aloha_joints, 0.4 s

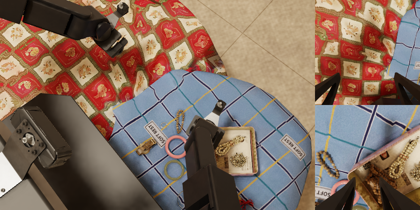R joints -41 11 85 -54 -69 -28 40, 455 -62 78, 24 8 -97, 32 -95 0, 39. L joints 47 -54 -86 95 93 46 -37, 387 327 208, 19 2 -98, 12 -99 1, 89. Camera 137 -203 1285, 21 25 -95, 77 -64 0
[0.823, -0.945, -1.497, 1.666, 1.624, 0.807, -0.648, 0.89, -0.714, 0.185, 1.491, -0.944, -1.202, -0.492, 0.696, 0.39]

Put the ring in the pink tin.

[0.823, -0.945, -1.497, 1.666, 1.624, 0.807, -0.648, 0.90, -0.715, 0.059, 1.657, -0.918, -1.138, -0.277, 0.755, 0.40]
